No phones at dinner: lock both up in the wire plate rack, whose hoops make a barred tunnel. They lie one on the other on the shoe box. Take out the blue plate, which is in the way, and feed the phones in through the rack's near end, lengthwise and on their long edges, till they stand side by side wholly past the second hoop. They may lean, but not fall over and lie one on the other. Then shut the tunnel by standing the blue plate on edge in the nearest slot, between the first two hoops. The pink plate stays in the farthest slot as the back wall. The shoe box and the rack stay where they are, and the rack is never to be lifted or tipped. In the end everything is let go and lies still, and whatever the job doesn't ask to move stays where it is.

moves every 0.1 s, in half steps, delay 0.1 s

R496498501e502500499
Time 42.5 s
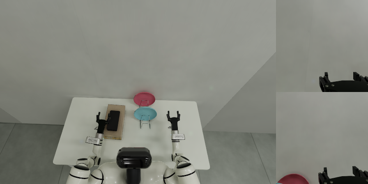C555 R579774395498470595599510505068e574750294 L447765385516462591598497481067e429748291

R486490508502494506500e505498503
R475478513505488511500e510496508
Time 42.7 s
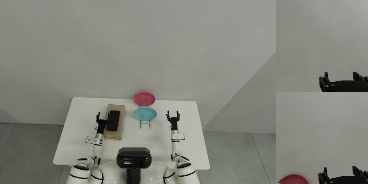C555 R577773395498470595599511506068e574750294 L447765385516462591598497481067e429748291

R462468519506484513500e513492511
R441460520507478519500e524490510
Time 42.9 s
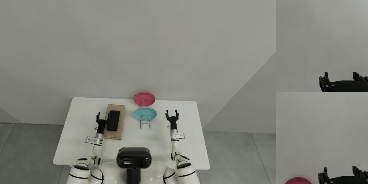C555 R574771396494468595598515511068e575750295 L447765385516462591598497481067e429748291

R432458518504472524500e528488511
R423456515503468526500e533484514
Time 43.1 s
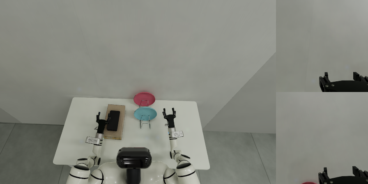C555 R567767398489465593595523520068e577749296 L447765385516462591598497481067e429748291

R412462505499462527500e533482516
R406468497493460529500e536478517
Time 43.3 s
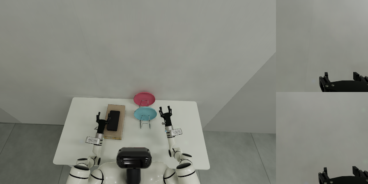C555 R558763399480463591589533532068e580747298 L447765385516462591598497481067e429748291

R400478484486458531500e540476516
R401490473480458532500e538474519
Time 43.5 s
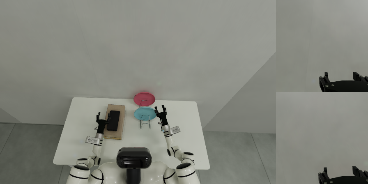C555 R547760398471464589578544544068e583745299 L447765385516462591598497481067e429748291

R404502460474458532500e534472520
R409514446467458530500e534470520
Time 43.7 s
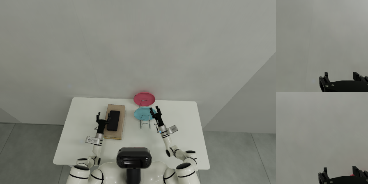C555 R536759394461467586564557551068e587742301 L447765385516462591598497481067e429748291

R418526435462460527500e536468517
R430536426457464524500e532468518
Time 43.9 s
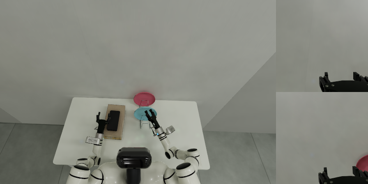C555 R526762388451473583549570551068e591740303 L447765385516462591598497481067e429748291

R440542417452468521500e531466516
R455546413449472518500e531466514
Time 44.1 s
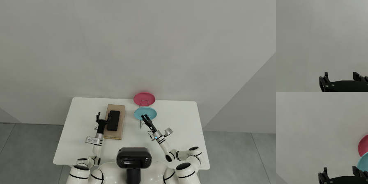C555 R518766379443482580535582544068e594736305 L447765385516462591598497481067e429748291

R469548409448476514500e528466513
R480548410449480512500e524468512
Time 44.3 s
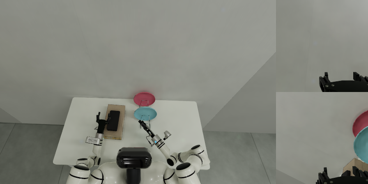C555 R514771369436493576526592530068e597733306 L447765385516462591598497481067e429748291

R489544416453486509500e520472511
R498538424458490505500e517474508
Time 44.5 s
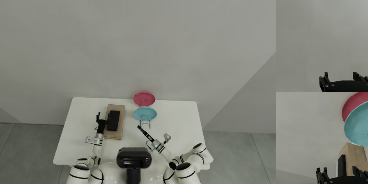C555 R511776360431504572520597514068e599730307 L447765385516462591598497481067e429748291

R501532434462492506500e514478506
R504526445470494504500e512482505
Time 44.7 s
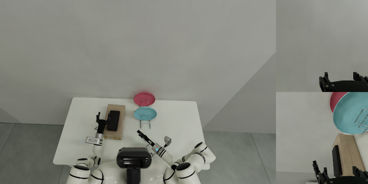C555 R511780351428513568517599500068e601727308 L447765385516462591598497481067e429748291

R505518459478496502500e509486504
R504510478487498499500e507490502
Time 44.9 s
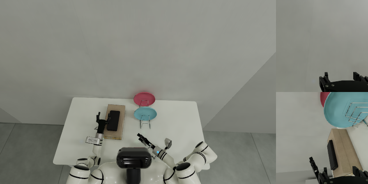C555 R511782346426518565515598490068e602726308 L447765385516462591598497481067e429748291

R504504493e502494501
hold
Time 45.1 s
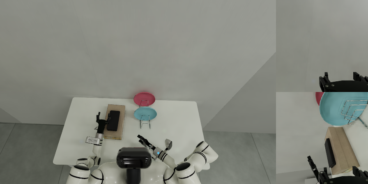C555 R511783344426521564516598487068e602725308 L447765385516462591598497481067e429748291

hold
hold
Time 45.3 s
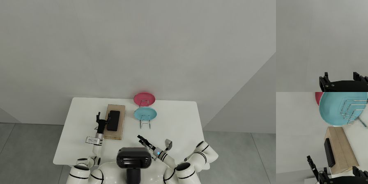C555 R511783344426521564516598486068e602725309 L447765385516462591598497481067e429748291

hold
R492504500501498502472 L503502503492500502469
R483508498501498504472 L505506509484500502469
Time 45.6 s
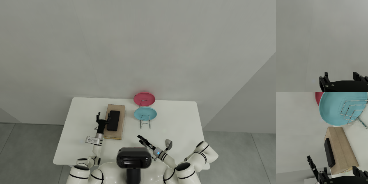C555 R511783344426521564516598487063e602725309 L448765385516462591598497481062e427748291

R461516492504494507482 L502510516466500505479
R447522489507490511500 L504516524451498509495
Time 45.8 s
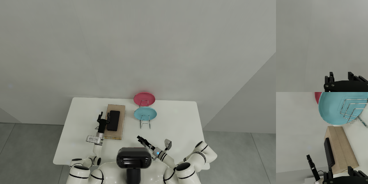C555 R510784344425520563515598488042e600727309 L449766387517470594598498482039e419745290

R437524488507488511500 L505516526442498508500
R434524487507488511500 L505516528442498508500
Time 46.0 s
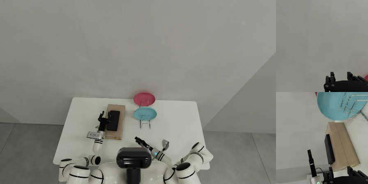C555 R505787344422516561512599491041e596731308 L450767389516489598599498483037e407738289

R432524485508488512500 L509516526441498506500
R432524485508488512500 L513516525441498506500
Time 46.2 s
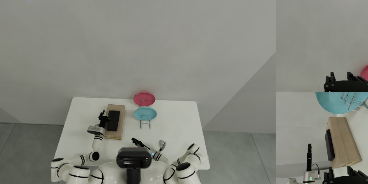C555 R499790343419511558509599494041e591736308 L451769392515510598599499485037e400732289

R431524483508488512500 L518514526441498504500
R435524482508488512500 L518514528441498506500
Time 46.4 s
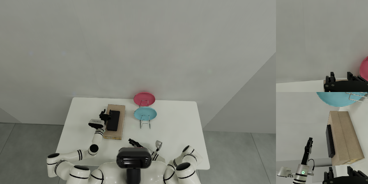C555 R493793342417507555506600497041e584741306 L452772394514531594599499486037e398725296

R450516485505492509500 L519518538440496508500
R463508487504494505500 L521524546436496509500
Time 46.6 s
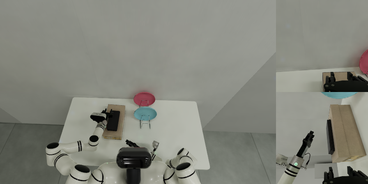C555 R488796341415502552502600499041e578745304 L454774397512549586599499487037e399715307

R481504491 L528532563436496507500e591372614
R490500494 L529540567439496506500e616404597
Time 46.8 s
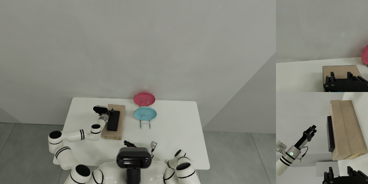C555 R485796341414501551501600500041e575746302 L455778401508566574599501488037e404703318

R495498497 L534520555456496499500e597442567
R498500499 L545520552465494495500e603484551
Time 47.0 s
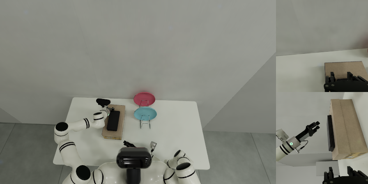C555 R484796340414500551501600500041e574747302 L455782407504579561599503489037e413696326

L542534547470494496500
L527542524477494498500
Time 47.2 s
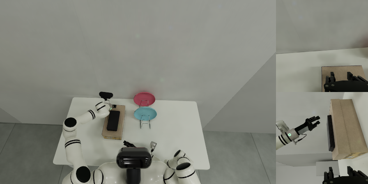C555 R484796340414500551501600500041e574747302 L458784413504585552599502489037e423695331

L525530508488494495500
L515516500
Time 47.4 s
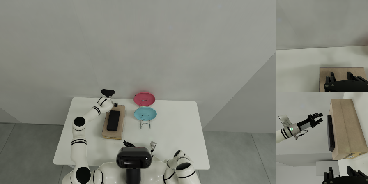C555 R484796340414500551501600500041e574747302 L460788415504589546600500491037e432698333

L506506498
L504500499
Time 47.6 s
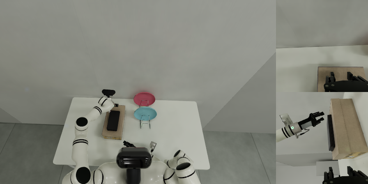C555 R484796340414500550500600500041e574747302 L461789415504589545600500492037e434699333

hold
hold
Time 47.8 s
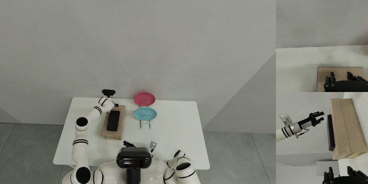C555 R484796340414500550500600500041e574747302 L461789415504589545600500492037e434699333

hold
L502510499
L502518499
L503532497
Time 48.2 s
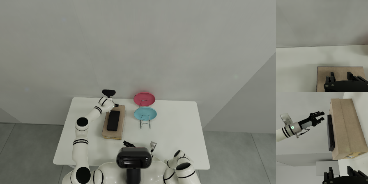C555 R484796340414500550500600500041e574747302 L461790415504589545600499492037e434700333

L501542496
L499536488
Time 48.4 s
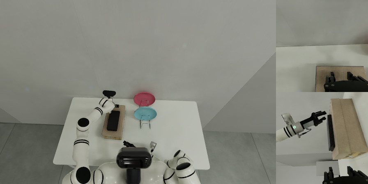C555 R484796340414500550500600500041e574747302 L462793415504589545600499492037e435702333

L497522482
L493508475
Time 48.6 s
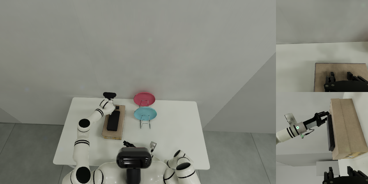C555 R484796340414500550500600500041e574747302 L462797413505589545600499492037e435703332

L486500473501496502500
L478498466501490504500
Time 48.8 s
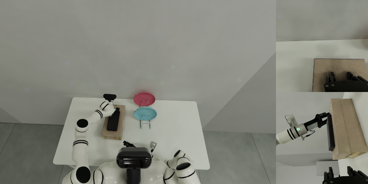C555 R484796340414500550500600500041e574747302 L463798410504589545600498493037e432703332

L474500459501484504500
L470502450499480502500
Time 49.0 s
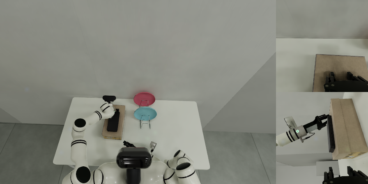C555 R484796340414500550500600500041e574747302 L461797407502589546600499498037e429701332

L469502446499476502500
L469500446501474504500
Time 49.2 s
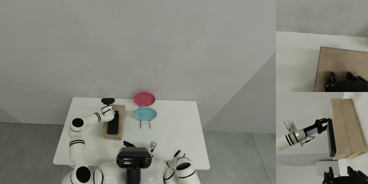C555 R484796340414500550500600500041e574747302 L459797402498589545600498507037e427699331

L473500445501472504500e484504494
L475502447499472502500e488510495
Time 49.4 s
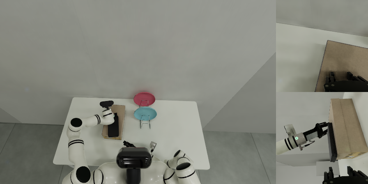C555 R484796340414500550500600500041e574747302 L457797396493589545598499518037e425698331

L479502448498470501500
L487502452498472501500
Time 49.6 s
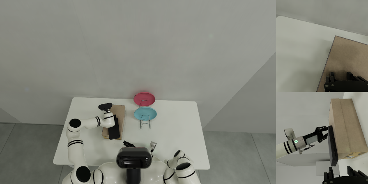C555 R484796340414500550500600500041e574747302 L454797391487589544596499529037e424699331

L490502457499476502500
L494496469501482502500
